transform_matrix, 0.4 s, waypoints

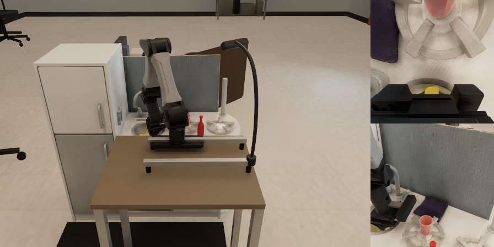R 304 136 -33, 13 -18 -97, -98 -18 -9, 37. Camera -962 -36 740, 87 1 -49, 0 -100 0
matrix: 0.160 -0.979 0.128 0.304 -0.966 -0.182 -0.184 0.136 0.203 -0.095 -0.975 -0.033; gripper: 0.037

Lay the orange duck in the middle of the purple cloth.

matrix: 0.160 -0.979 0.123 0.304 -0.965 -0.181 -0.190 0.136 0.208 -0.088 -0.974 -0.033; gripper: 0.013
